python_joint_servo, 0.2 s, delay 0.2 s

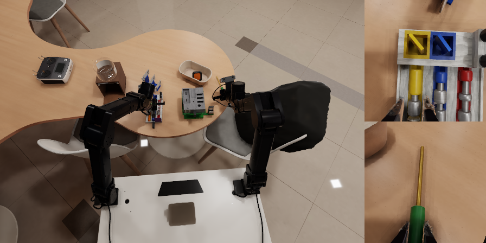R joints 1 117 58 26 -8 -5, 514 -275 15, 80 14 -59, 18 -98 0, 14. L joints -26 117 77 -22 -11 -18, 447 134 21, 47 -2 -88, -5 -100 0, 19. Camera -139 -7 927, 47 -2 -88, -7 -100 -1
right.servo_j([0.016, 2.044, 1.008, 0.447, -0.134, -0.086])
right.gripper.move(0.014)
left.servo_j([-0.447, 2.044, 1.351, -0.386, -0.185, -0.321])
left.gripper.move(0.019)

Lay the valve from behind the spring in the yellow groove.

right.servo_j([0.019, 2.050, 1.004, 0.456, -0.133, -0.085])
right.gripper.move(0.027)
left.gripper.move(0.018)
